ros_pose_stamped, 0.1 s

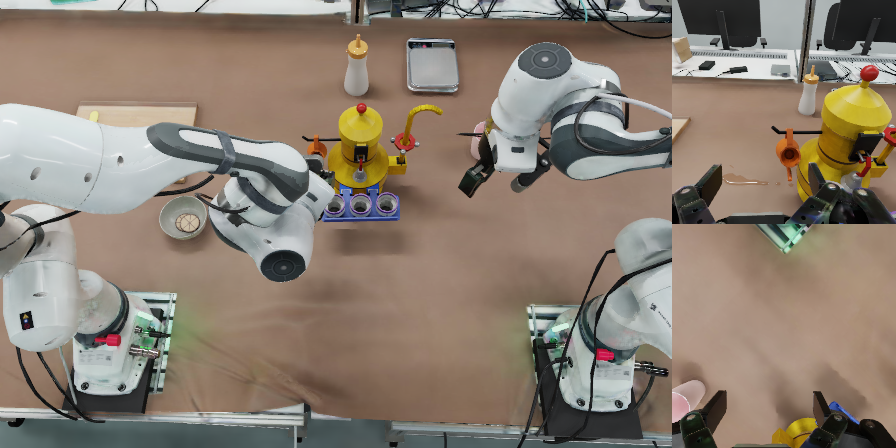R 260 -261 253, 1 0 -100, -69 72 -1, 84. L 293 115 241, 86 2 -51, 4 -100 3, 85. Camera -285 17 1158, 44 2 -90, 3 -100 -1
right_pose: {position: {x: 0.2602, y: -0.2606, z: 0.2535}, orientation: {x: -0.373, y: 0.928, z: -0.003, w: 0.005}}
right_gripper: {position: 0.0840}
left_pose: {position: {x: 0.2934, y: 0.1154, z: 0.2409}, orientation: {x: 0.869, y: 0.023, z: 0.495, w: 0.001}}
left_gripper: {position: 0.0846}

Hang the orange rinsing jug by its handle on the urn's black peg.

finished: true
